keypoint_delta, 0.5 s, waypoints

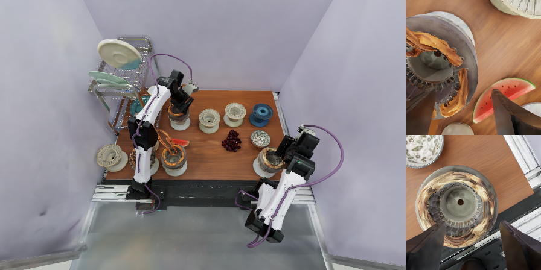R 393 713 317, 35 71 60, 86 0 -50, 56. L -114 770 623, 32 91 28, 67 -1 -74, 56. Camera 961, 1 86 50, 100 -1 0

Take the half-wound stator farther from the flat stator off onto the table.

R500500500496500503504500498 L502546502490506487484505494
